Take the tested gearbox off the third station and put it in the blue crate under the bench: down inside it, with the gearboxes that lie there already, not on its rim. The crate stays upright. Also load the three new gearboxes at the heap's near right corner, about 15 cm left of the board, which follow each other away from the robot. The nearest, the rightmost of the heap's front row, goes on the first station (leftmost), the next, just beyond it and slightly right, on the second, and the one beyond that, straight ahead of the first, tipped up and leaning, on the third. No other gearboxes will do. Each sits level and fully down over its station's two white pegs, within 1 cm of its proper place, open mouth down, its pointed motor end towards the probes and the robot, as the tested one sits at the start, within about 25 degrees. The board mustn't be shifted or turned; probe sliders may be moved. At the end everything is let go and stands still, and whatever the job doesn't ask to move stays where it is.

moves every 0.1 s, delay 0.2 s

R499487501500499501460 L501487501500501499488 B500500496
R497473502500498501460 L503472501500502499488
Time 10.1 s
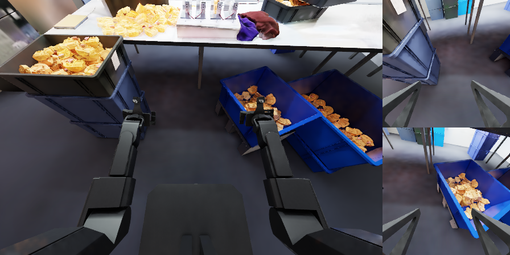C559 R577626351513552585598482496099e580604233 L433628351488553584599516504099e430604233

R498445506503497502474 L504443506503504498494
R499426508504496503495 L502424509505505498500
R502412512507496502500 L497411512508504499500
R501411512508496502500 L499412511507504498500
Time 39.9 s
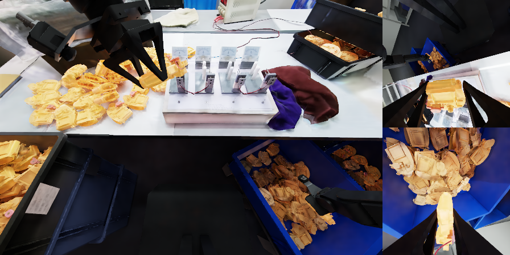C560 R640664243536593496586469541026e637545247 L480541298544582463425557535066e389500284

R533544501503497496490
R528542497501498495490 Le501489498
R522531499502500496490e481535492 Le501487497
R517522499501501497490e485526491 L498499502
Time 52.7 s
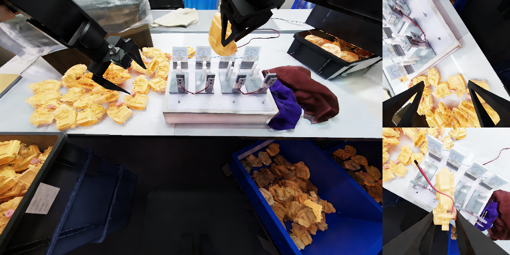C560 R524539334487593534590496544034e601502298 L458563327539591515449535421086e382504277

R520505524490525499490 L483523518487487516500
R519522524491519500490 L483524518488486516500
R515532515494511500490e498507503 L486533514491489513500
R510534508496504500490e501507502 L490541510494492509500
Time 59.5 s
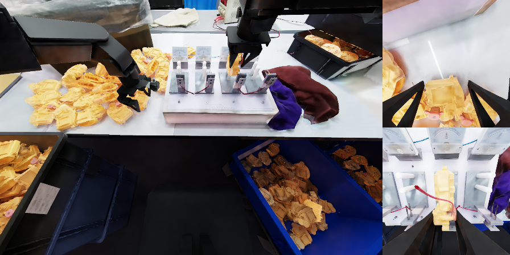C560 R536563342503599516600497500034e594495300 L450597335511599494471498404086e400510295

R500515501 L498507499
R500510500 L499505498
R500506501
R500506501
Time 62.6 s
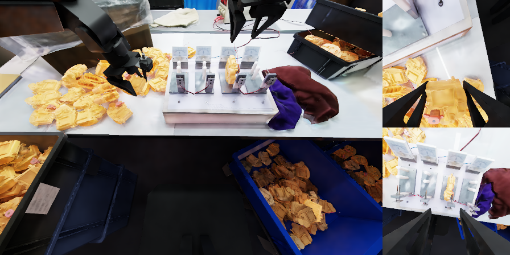C560 R532540339499596529597494522055e596480292 L455574333524597504460514409066e393501288

R483499478515469500500 L524477475512519479490
R484499478515469499500 L523473476513520479490
R485500479515469499500 L522474474511521482490
R486501478514470498500 L522475472510523484490
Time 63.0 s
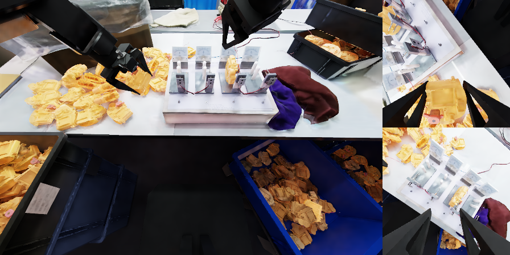C560 R524539333481586548577482561055e603481288 L464565326553584509446542427066e382512279

R487500479514471498500e517512492 L521474474509526487490
R486501479514470499500e516513493 L517477472506528490490
R484502480513470501500 L516479475503529495490
R485499482515471500500 L514480476501530500490
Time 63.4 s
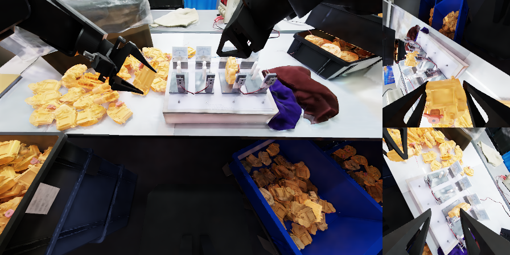C560 R517538326460574554542463583055e610483284 L471557317571570497436562454066e379517275

R485500482515471499500 L516479480502530502490
R486502482514472498500 L515482480502530504490
R487501485514472499500e504511501 L512484480501530504490
R486500487514472499500e503512503 L511483482501529504490
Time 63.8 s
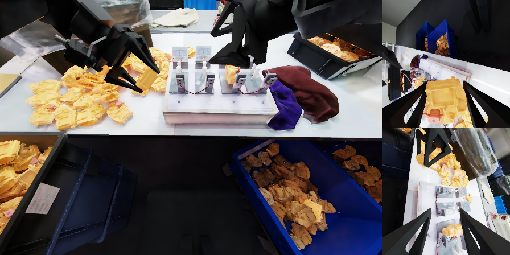C560 R509536317435561546503442581055e614486282 L474550309565569468424563484066e383512280

R486496493514474502500 L510484483501529505490
R484492493516473502500 L510483485501529504490
R486495494512479500500 L509486489501522503490
R487496496508485500500 L507489492501515503490e521460507
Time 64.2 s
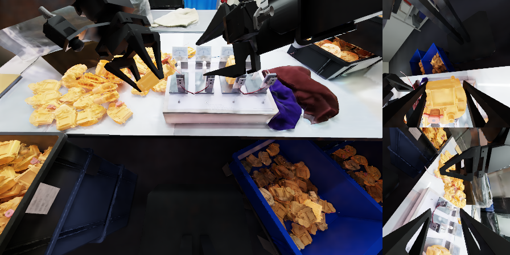C560 R503536309420554526469425559055e615489283 L478544300541572444422560519066e391504287

R490497498505491500500 L502493496501508503490e513467501
R494498502 L500496502502502503490
R496499503
R496498502
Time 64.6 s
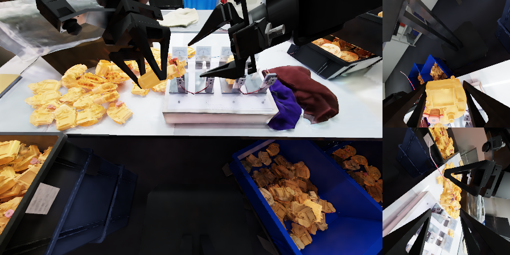C560 R500535307416552516460420545055e613490284 L480541297528573438425557534066e398494290

R496499502
R496499502
R496499501
R498499500
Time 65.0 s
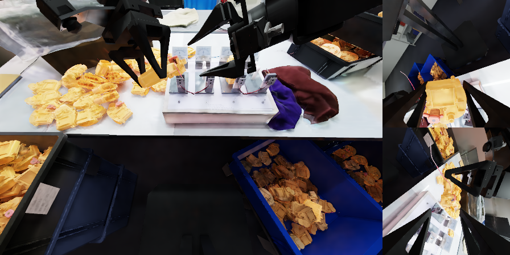C560 R500535308416552516459420545055e613490284 L480541298528573438425557534066e398494290

hold
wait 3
R495504501498501500500
R490507502497503499500
R481514502496502499500
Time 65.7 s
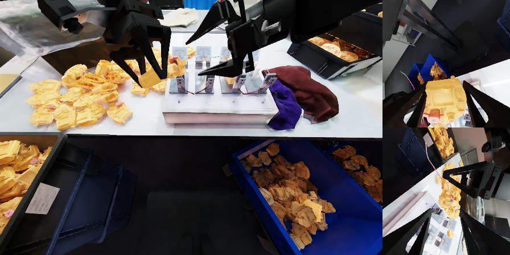C560 R499535308416552516459420545055e612490286 L480541298528573438425557534066e398493291

R476518502496501499500
R480518503497501499500
R486515502
R496510503
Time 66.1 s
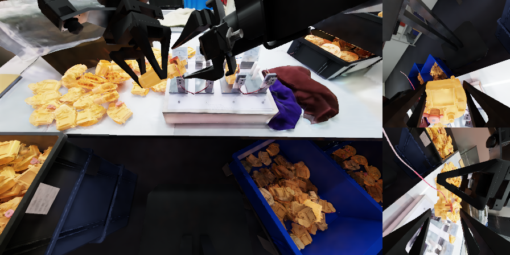C560 R491538309416552516460422548055e606491291 L480541298528573438425557534066e398493291

R500508502
R503506501
R503506501
R503506501
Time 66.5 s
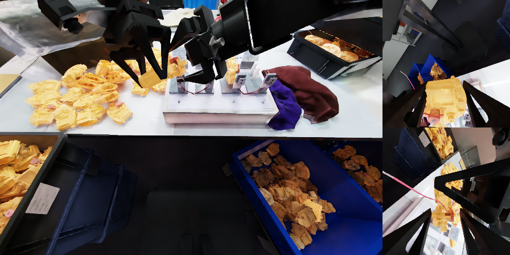C560 R488540309416552515461422549055e602492294 L480541298528573438425557534066e398493291

R503506501
R502504501
R502502501
hold
R501501500500500499460
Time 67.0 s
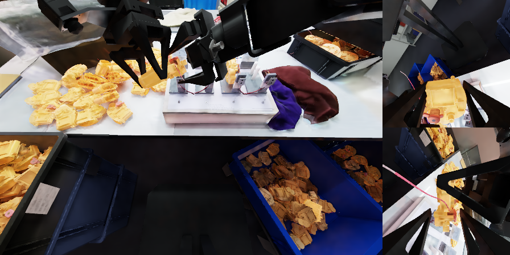C560 R489541309416553515460423549055e602492294 L480541298528573438425557534066e398493291

R500500500500500500460
R500500500500500500474
R500500500500500500482
R500500500500500500482
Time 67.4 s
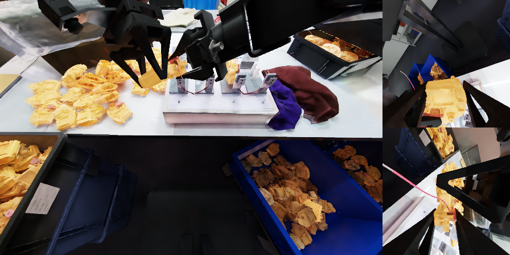C560 R489541310417553516460423549034e602492294 L480541298528573438425557534066e398493291

R500500500500500500482
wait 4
L500500500500500500522
L500499500500500500522
L500500500500500500517
hold
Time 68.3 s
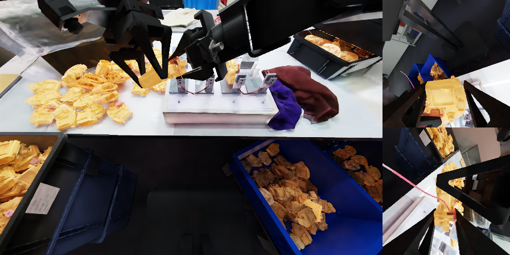C560 R489541310417553516460423549034e602492294 L480541298528573438425557534077e398493291

hold
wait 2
L497495505
L495489510
L488482522503493500500
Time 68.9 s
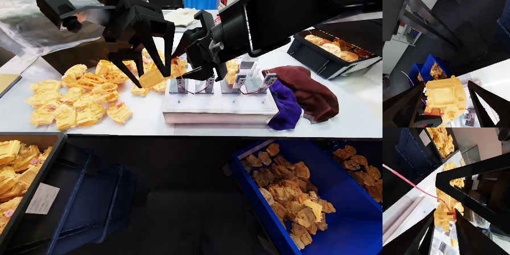C560 R489541310417553516460423549034e602492294 L480540297528573437426558534086e399492290

L484479529504489500500
R502500503496506500490 L482493522503483498500e488482479
R504499506493513500490 L480506516504478498500
R506498510489520500490 L479514507503478497500
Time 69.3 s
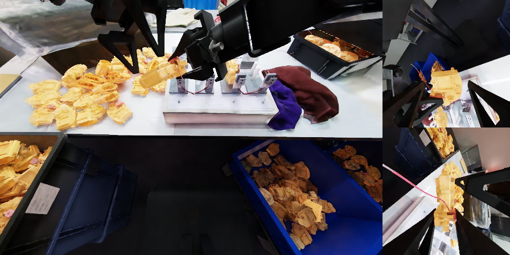C560 R489542310417553516461423551034e602492294 L478534304533574441425558531086e398484286

R508498510485526500490 L483515502503480497500
R509497508485527500490 L484517498503482497500
R507497505485525500490 L484517498503482496500
R504494505485525501490e496511506 L483519497502481496500
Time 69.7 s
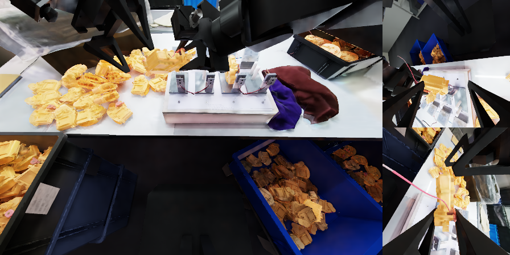C560 R493542318427559535484436575034e602493294 L471538310553576461421560510086e389485277

R502494505485525501490e492512509 L484519498502481497500
R498496502484524503490 L484519498502481499500
R500495503485524502490 L483518498502481500500
R500494505486524501490 L481520498501482502500
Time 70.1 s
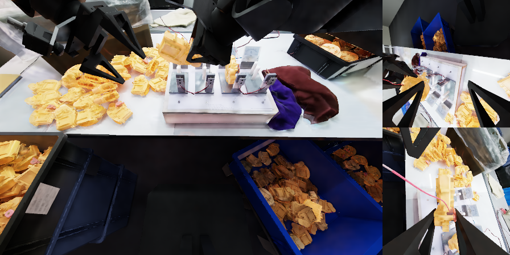C560 R498541324447569548522456587034e600495296 L465545312564575483423563489086e380490269

R500494507485525501490 L479522498499482505500
R499493509485526501490 L479523499497483509500
R501491515486528502490e476497509 L478524499496485511500
R502489516487528501490e476491507 L478524500495488513500
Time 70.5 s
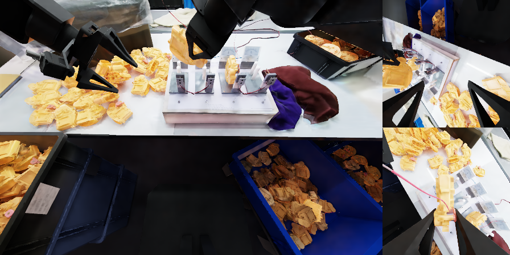C560 R502542327467582547556477579034e593494300 L458552314561579503426559469086e376494262

R501489516486528501490 L476525499493488515500
R501488518487528501490 L477523501493489515500
R502488518487529502490 L479521505493490515500
R503489518486529501490e476476498 L478521506492489516500
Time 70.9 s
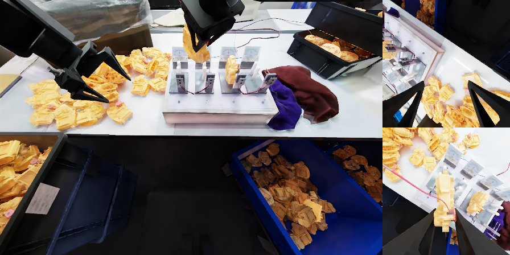C560 R505541332486592537585492552034e584491303 L448561313543590507423541451086e376494263

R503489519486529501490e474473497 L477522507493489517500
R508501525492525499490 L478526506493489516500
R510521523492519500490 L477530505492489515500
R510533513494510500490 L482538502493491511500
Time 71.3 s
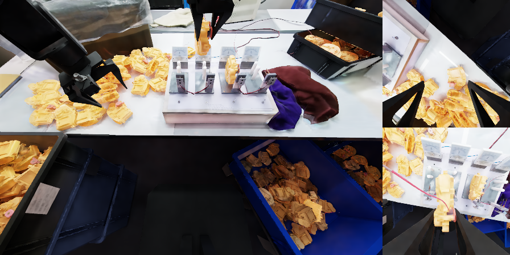C560 R508538338497598520599500514034e576486304 L440568315520598504424518437086e381492270

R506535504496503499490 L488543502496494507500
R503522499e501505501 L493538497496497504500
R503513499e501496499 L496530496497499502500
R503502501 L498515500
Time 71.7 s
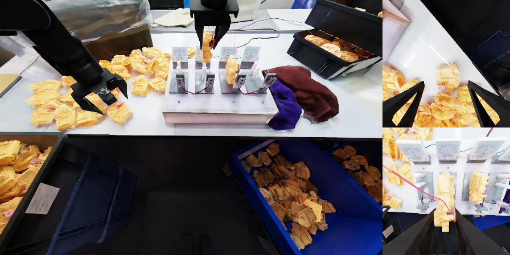C560 R511549343499599513600501501034e574491306 L435581316507600499430504429086e385494278

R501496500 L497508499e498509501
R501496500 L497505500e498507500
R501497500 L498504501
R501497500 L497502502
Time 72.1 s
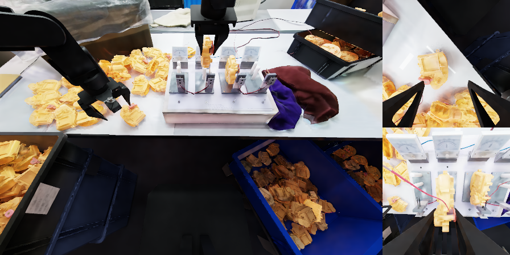C560 R511552343499599513600500501034e574490306 L435587315506600497430502429086e386497280

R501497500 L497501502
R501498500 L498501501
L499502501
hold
